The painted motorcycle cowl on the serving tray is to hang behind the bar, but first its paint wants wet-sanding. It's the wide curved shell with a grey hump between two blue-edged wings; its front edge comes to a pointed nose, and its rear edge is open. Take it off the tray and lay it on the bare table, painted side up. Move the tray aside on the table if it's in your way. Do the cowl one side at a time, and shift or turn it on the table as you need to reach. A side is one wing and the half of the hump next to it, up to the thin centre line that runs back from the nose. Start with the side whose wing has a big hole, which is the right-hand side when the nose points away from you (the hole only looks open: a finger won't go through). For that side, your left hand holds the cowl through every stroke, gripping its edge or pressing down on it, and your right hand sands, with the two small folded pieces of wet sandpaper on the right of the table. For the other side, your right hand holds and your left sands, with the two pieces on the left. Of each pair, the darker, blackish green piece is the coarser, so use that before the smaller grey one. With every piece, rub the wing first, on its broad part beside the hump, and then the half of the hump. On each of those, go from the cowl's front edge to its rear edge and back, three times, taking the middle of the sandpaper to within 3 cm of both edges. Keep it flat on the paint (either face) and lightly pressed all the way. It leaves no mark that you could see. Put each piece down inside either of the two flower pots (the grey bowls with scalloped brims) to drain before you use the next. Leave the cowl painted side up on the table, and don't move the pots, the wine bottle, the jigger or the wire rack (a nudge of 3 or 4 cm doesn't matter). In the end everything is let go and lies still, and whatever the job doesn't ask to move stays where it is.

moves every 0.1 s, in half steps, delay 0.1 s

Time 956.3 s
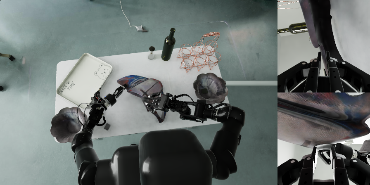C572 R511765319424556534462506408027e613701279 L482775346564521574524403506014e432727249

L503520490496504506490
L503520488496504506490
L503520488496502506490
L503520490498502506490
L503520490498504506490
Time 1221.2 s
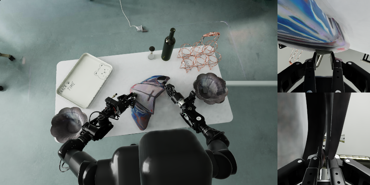C572 R546778352443519580494402519010e604731252 L496773330561536571579460453033e420722240

R503518492 L471520510491492489490
R503518492 L479516508493494491490
R503518492 L479516508493496489490
R503518492 L479516508491498483490
R503518492 L477516508489498483490
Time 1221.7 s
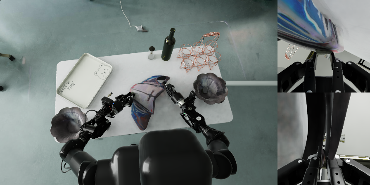C572 R546778352443519580494402519010e604731252 L492775331564531571573447458033e422723240

R503518492 L483514507493496491490
R503518492 L490510505
R503518492 L494508501
R503518492 L494506501
R503518492 L494506501
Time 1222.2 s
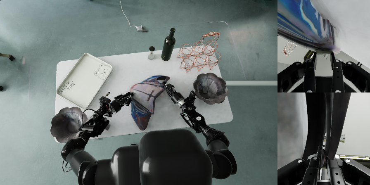C572 R546778352443519580494402519010e604731252 L491776332565530570570441460033e423724240

R503518492 L494506501
R503518492 L494506501
R503518492 L494506501
R503518492 L494506501
R503518492 L494506501
R503518492 L494506501
R503518492 L494506501
R503518492 L494506501
R503518492 L494506501
R503518492 L494506501
R503518492 L494506501
R503518492 L494508501
R503518492 L494508501
R503518492 L494508501
R503518492 L494508501
R503518492 L494508501
R503518492 L494508501
R503518492 L496508502
R503518492 L494508501
R503518492 L494508501
R503518492 L494508501
R503518492 L494508501
R503518492 L494508501
R503518492 L494508501
R503518492 L494508501
R503518492 L494508501
R503518492 L500502498500502500490
R503518492 L504496496500506500490
R503518492 L511492493503506508490
R503518492 L515488491507506515490
